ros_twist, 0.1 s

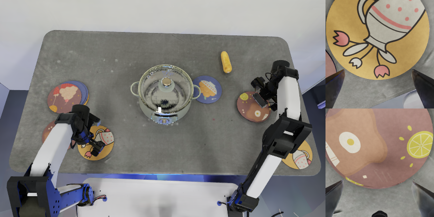R 456 -457 67, 9 -16 -98, 85 53 -1, 88. L 204 318 58, -8 4 -100, -49 -87 0, 88. Camera 10 30 944, 39 -2 -92, 3 -100 3

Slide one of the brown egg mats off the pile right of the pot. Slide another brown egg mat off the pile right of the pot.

right_twist: {linear: {x: 0.054, y: -0.090, z: -0.046}, angular: {x: 0.00, y: 0.00, z: 0.00}}
right_gripper: {position: 0.088}
left_twist: {linear: {x: -0.101, y: 0.057, z: -0.038}, angular: {x: 0.00, y: 0.02, z: 0.00}}
left_gripper: {position: 0.088}
